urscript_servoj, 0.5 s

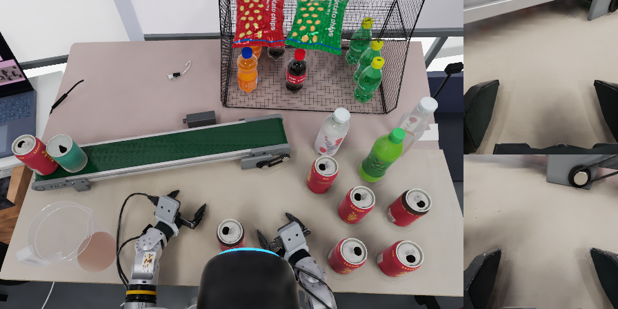R joints 15 -15 8 -29 4 23 18, 258 -65 16, 81 49 -33, 53 -85 1, 82. L joints -1 22 4 -7 -17 17 -30, 316 155 19, 84 -44 -33, -45 -89 5, 82. Camera 10 -6 853, 47 6 -88, 4 -100 -4
servoj([0.2647, -0.2543, 0.1470, -0.5042, 0.0766, 0.4024, 0.3156]) # right
rq_move(0) # right
servoj([-0.0192, 0.3760, 0.0721, -0.1149, -0.2997, 0.3012, -0.5268]) # left
rq_move(0) # left

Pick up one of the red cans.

servoj([1.0081, -0.2212, -0.1153, -0.6517, 0.4727, -0.0337, 0.6093]) # right
